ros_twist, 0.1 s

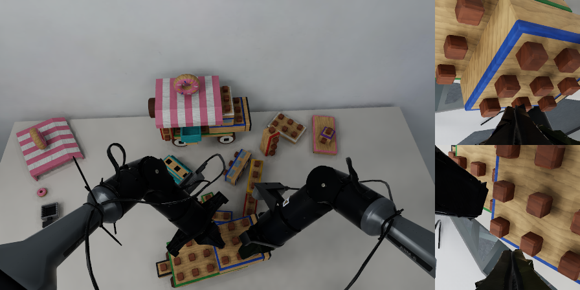R 183 -49 145, -23 59 -78, 29 -72 -63, 0. L 205 5 142, -28 -56 -78, 63 -72 29, 0. Camera 14 15 800, 54 -3 -84, -5 -100 0

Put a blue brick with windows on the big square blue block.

right_twist: {linear: {x: -0.002, y: -0.007, z: 0.028}, angular: {x: 0.00, y: 0.00, z: 0.00}}
right_gripper: {position: 0.000}
left_twist: {linear: {x: 0.000, y: 0.000, z: 0.000}, angular: {x: 0.00, y: 0.00, z: 0.00}}
left_gripper: {position: 0.000}
